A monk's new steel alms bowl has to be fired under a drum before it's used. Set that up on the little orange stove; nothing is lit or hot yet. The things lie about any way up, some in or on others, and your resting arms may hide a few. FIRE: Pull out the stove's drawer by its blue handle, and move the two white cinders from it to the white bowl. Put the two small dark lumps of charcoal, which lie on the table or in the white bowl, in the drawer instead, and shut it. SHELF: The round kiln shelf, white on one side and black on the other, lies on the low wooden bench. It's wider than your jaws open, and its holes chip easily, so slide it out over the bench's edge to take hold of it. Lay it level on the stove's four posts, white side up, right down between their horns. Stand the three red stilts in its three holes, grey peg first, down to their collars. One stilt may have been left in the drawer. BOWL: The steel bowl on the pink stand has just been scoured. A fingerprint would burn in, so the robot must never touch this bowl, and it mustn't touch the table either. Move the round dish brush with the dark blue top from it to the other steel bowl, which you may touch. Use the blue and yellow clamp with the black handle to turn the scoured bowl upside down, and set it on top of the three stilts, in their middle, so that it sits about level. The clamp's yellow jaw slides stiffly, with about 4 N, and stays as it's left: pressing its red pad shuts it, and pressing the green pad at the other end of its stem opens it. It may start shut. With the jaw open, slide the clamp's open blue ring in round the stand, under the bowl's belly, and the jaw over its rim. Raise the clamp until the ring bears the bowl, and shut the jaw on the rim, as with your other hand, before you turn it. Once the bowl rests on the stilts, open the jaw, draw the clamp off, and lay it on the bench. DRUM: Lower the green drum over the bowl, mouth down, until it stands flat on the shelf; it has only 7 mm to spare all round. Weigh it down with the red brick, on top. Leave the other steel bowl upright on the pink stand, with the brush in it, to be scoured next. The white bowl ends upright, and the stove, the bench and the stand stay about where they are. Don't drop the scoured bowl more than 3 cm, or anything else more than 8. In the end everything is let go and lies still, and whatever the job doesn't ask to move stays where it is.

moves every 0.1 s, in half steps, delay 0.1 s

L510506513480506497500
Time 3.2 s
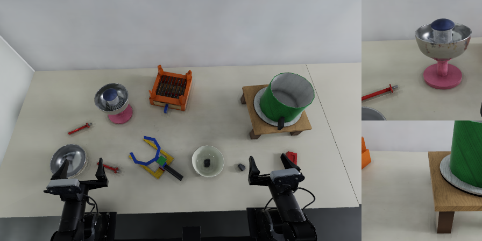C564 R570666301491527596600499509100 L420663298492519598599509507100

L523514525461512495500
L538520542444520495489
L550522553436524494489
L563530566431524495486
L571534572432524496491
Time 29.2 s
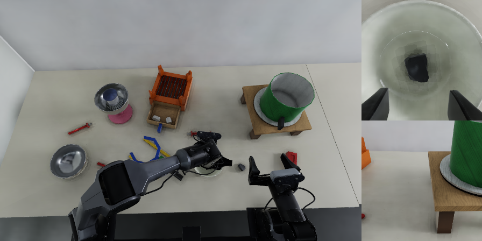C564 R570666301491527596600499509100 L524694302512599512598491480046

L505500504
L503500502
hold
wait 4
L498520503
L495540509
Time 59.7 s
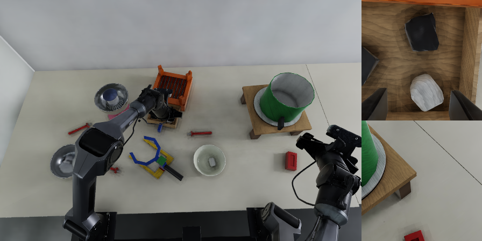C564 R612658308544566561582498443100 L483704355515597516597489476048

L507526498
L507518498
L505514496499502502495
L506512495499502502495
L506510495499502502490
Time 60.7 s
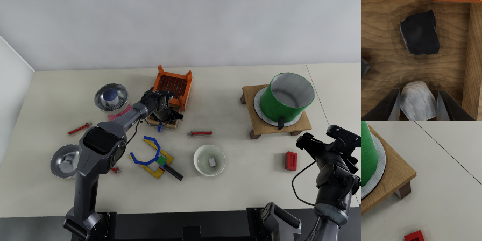C564 R612658308544566561582498443100 L484707355515598516596489476028

L500500500500500500490
L500500500500500500495
L500500500500500500495
L500500500500500500495
L500500500500500500505
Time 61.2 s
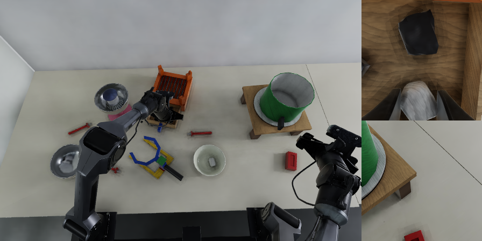C564 R612658308544566561582498443100 L484707355515598516596489475028

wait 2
L498474499
L498450499
L513420480500506500500
L528398464502514501500
L557410433505530504500
L575430409505544506500
L586454392505556509500
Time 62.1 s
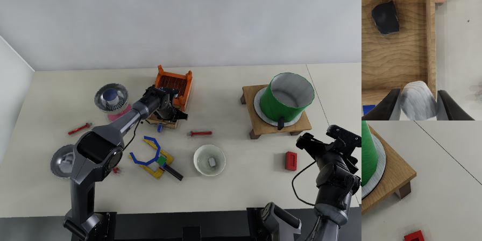C564 R612658308544566561582498443100 L490694348517597515594489466028

L585468383506562512500
L583478382506566512500
L580484383509570512500
L579494384509574512500
L578502386510578513500
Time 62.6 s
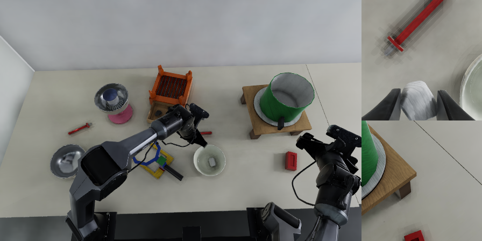C564 R612658308544566561582498443100 L509690325517598511570496428028

L566518402511576511500
L553536417510572510500
L529560452507548508500
L513576480505528506500
L503570500503510502500
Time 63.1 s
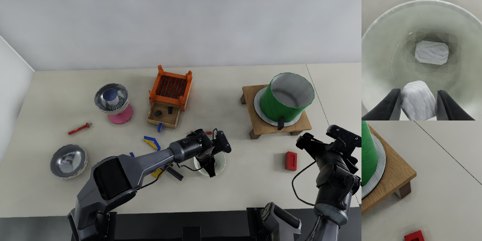C564 R612658308544566561582498443100 L521696307517598508529502404028

L500562507
L502542507
L502530507
L501516506
L499508504
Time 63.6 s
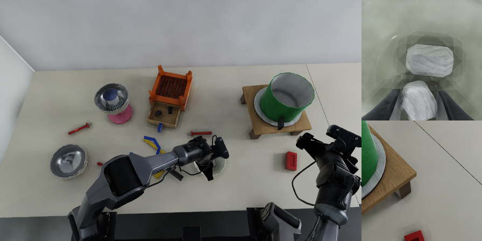C564 R612658308544566561582498443100 L521707307516598508528503404028

L498502506502502501514
L499500504502502501514
L499500504502502501509
L499500504
L498500503
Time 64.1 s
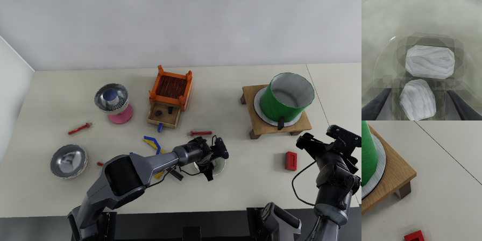C564 R612658308544566561582498443100 L521707307516598508527503404041

L499500504
hold
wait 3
L497472500
L494448498
L481416515500490500500
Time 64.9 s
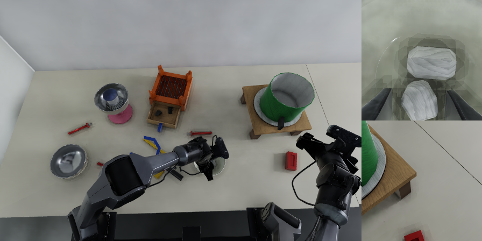C564 R612658308544566561582498443100 L522706307516598509526504404041

L470392532501480498500
L445410569503458492500
L421438596503438490500
L401470608504426488500
L390490607504422488500
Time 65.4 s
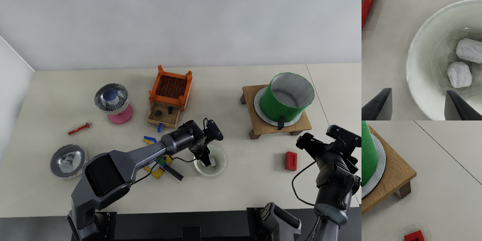C564 R612658308544566561582498443100 L511691321516597515552504415041

L384502598507422485500
L380508590509422485500
L378518580509424485500
L377526572509426485500
L390538554508438486500
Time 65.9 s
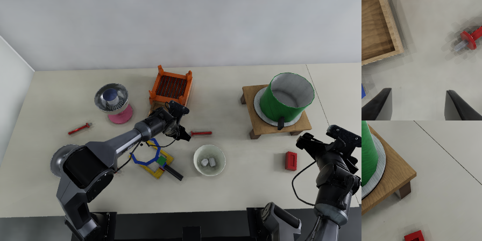C564 R612658308544566561582498443100 L489694337512596527586503450041

L404546540507448488500
L442556529506468492500
L476566525504484495500
L502550540502494497500
L510528556
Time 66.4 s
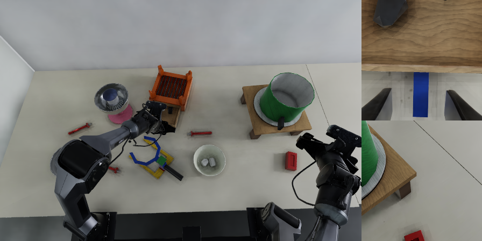C564 R612658308544566561582498443100 L475705345508594533597500475041

L516504571
L517492576
L517492576
L517492576
L514492567
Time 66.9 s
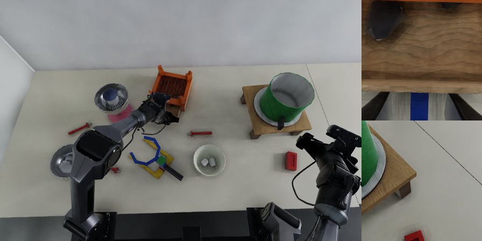C564 R612658308544566561582498443100 L478708359509594534597500475041

L513492558
L508492542
L506492532
L505494526
L505494524
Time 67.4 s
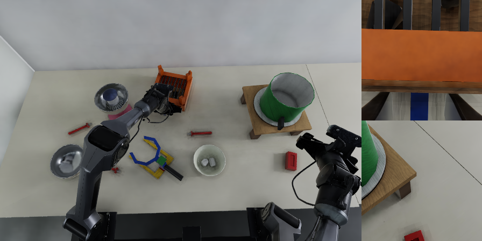C564 R612658308544566561582498443100 L481708369508594533597500475041

L502494517
L501494508
L499494504
L499494504
L499494504
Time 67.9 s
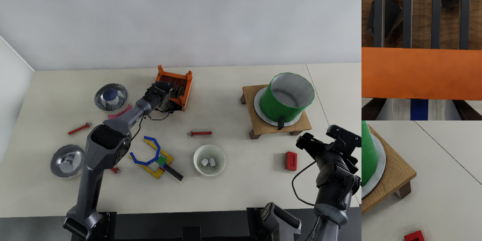C564 R612658308544566561582498443100 L481708371508594533597500475041

L499494504
L499494504
L499496504
L499496504
L499496504
L499496504
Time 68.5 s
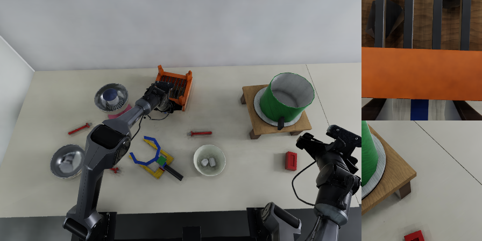C564 R612658308544566561582498443100 L481708371509594532597499476041

L500496503
L500496503
L500498503
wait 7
R488492519498496503491 L500484493
R478482536495492504491 L502470484503502500500
R461470564491486505480 L499452472
R449466579487484507484 L495442461
R440468595484482508474 L495456458
R436472600481482508482 L493472460495500504500
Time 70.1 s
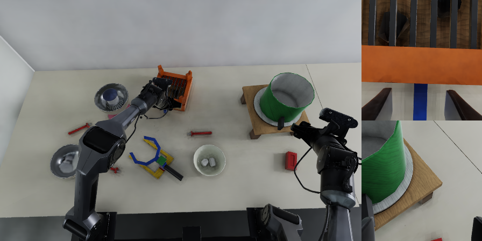C564 R604652322534571561588498453068 L481697370511592537597498476041

R436480602480482510475 L494494465492500504500
R435482604481480508483 L497508468489500504500
R432490604481480508483 L498516470489500504500
R430498605480478510491 L498518470489500504500
R433506597481480511500 L499518472489500504500
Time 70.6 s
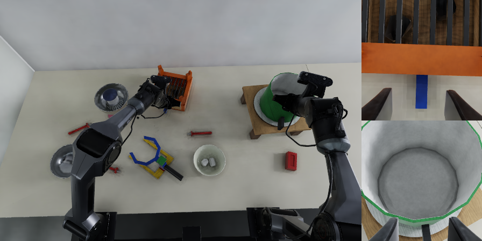C564 R592648343523579556594498465037 L480694369511592538597498476041

R436510590483480509500 L499516472491500505500
R450512568485484506500 L501512478492500504500
R461512548489488504500 L502508484
R477508523492492504500 L500502493
R488504506496496502500
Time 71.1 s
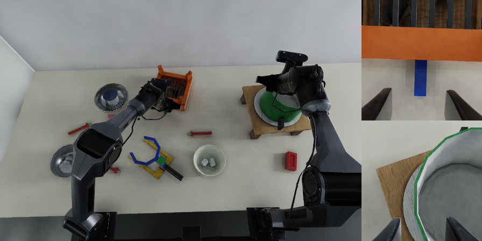C564 R581650360513586550597500477035 L480696365509594534597499476041

R494500498
R497500498
R498500496
R498500496
R498500496
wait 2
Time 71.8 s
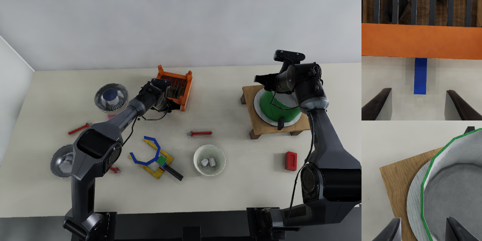C564 R581651360512586549597500477035 L480696365509594534597499476041

hold
R504514508
R508530516
R509546527
R509558535503502500500
R510554533
R512542527
R513530523
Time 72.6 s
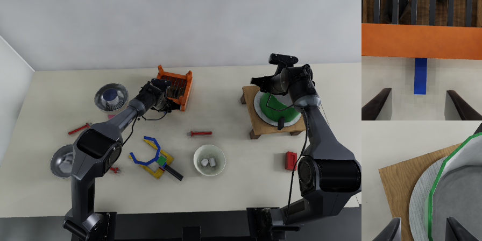C564 R580660365511586549598500478035 L480696365509594534597499476041

R514524518
R513516513
R514512508
R514508505501502498466
R514506505501502498466
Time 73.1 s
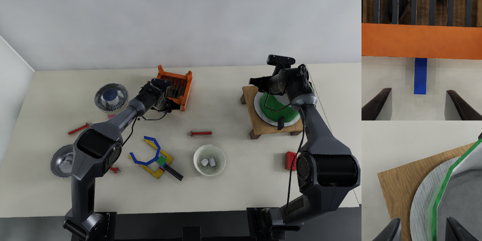C564 R581662366511586550598500478028 L480696365509594534597499476041

R512506504501502498481
R509506505
R508506503
R508506503
R508506503
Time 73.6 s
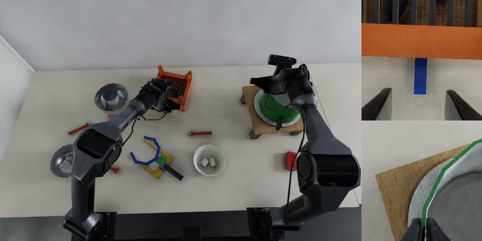C564 R581662366511586550597501477004 L480696365509594534597499476041

R506506502
R504506501
R504506501
R503506500
R503504500
R503504500
R503504500
R503504500
R501504498
R503504500
R503504500
R503504500
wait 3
L505482496497494490500
L509464492494486478500
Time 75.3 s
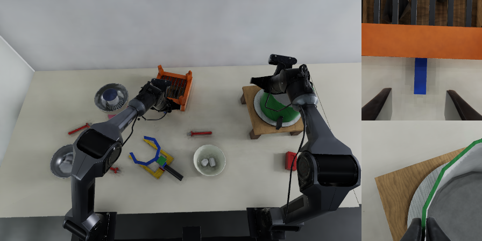C564 R582662367511585551597501477004 L480695365509594534597499476041

R501478498 L519434485489474461500
R502452497 L527412478485466448500
R490418500504506511497 L530400475482460438500
R477384500513512523497 L535392474482456435500
R450372507525520542497 L536392472480456434495
